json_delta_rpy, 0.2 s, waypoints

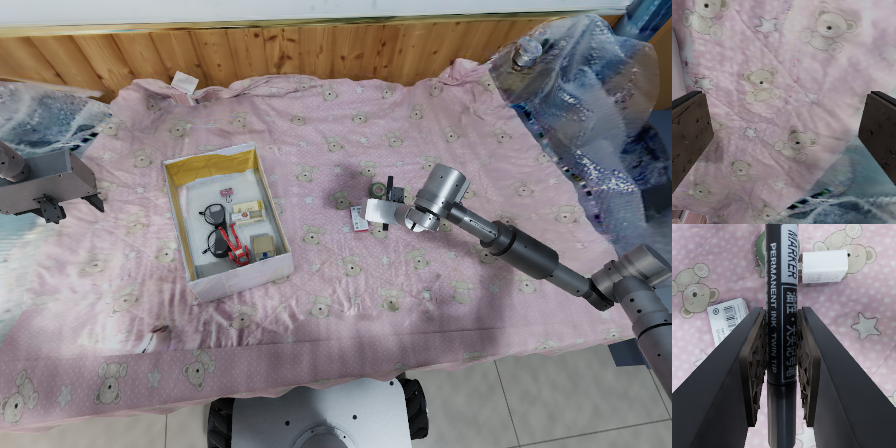R 525 -174 102, 49 -4 -87, -18 -98 -6, 13. L 506 473 197, 8 4 -100, -27 96 1, 75. Camera 153 27 872, 40 -9 -91, -7 -100 6

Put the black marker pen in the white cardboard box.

{"right": {"position": {"x": -9.9, "y": 62.1, "z": 81.7}, "rotation": {"roll": 10.7, "pitch": 2.8, "yaw": 13.0}, "grip": 0.11}, "left": {"position": {"x": 0.0, "y": 0.1, "z": -0.1}, "rotation": {"roll": -0.3, "pitch": -0.6, "yaw": -0.2}, "grip": 0.95}}
